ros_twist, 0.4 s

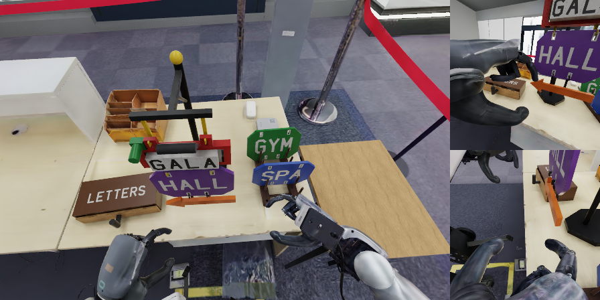R 366 -136 157, -1 90 -44, 100 0 -1, 56, tips 72 78 133, 62 150 132, 38 110 68, 21 117 74, -1 120 70. L 317 103 156, 51 -51 -69, -81 -4 -58, 55, tips 55 -81 138, 45 -156 139, 17 -115 74, -1 -124 83, -22 -128 77. Camera 227 -36 638, 58 0 -82, -4 -100 -3

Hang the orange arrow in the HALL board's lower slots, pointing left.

right_twist: {linear: {x: -0.014, y: -0.011, z: 0.005}, angular: {x: 0.00, y: 0.00, z: 0.00}}
right_gripper: {position: 0.060}
right_thumb: {thumb_x: 0.000, thumb_y: 0.000, thumb_z: 0.000}
right_index: {index_x: 0.000, index_y: 0.000, index_z: 0.000}
right_middle: {middle_x: 0.000, middle_y: 0.000, middle_z: 0.000}
right_ring: {ring_x: 0.000, ring_y: 0.000, ring_z: 0.000}
right_little: {little_x: 0.000, little_y: 0.000, little_z: 0.000}
left_twist: {linear: {x: 0.000, y: 0.000, z: 0.000}, angular: {x: 0.00, y: 0.00, z: 0.00}}
left_gripper: {position: 0.060}
left_thumb: {thumb_x: 0.000, thumb_y: 0.000, thumb_z: 0.000}
left_index: {index_x: 0.000, index_y: 0.000, index_z: 0.000}
left_middle: {middle_x: 0.000, middle_y: 0.000, middle_z: 0.000}
left_ring: {ring_x: 0.000, ring_y: 0.000, ring_z: 0.000}
left_little: {little_x: 0.000, little_y: 0.000, little_z: 0.000}
